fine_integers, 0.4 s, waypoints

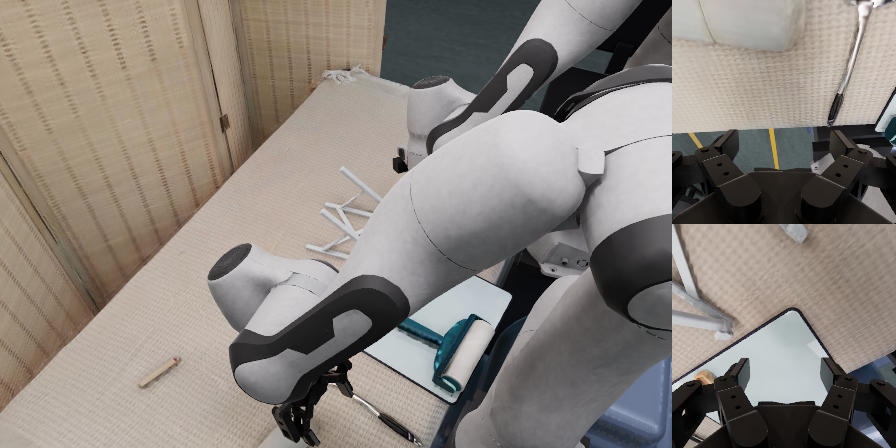R 256 -88 101, -21 21 -95, -67 -74 -1, 66. L 261 371 142, -47 7 -88, -14 -99 0, 85. Camera 119 638 959, 29 -58 -76, -89 -45 0
25569,-8794,10138,-27930,10694,4196,6613,26123,37105,14189,-30011,2175,7587,8452

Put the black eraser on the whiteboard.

28581,-16079,9452,-26085,13804,4051,7165,26125,37104,14192,-30012,2173,7588,8451
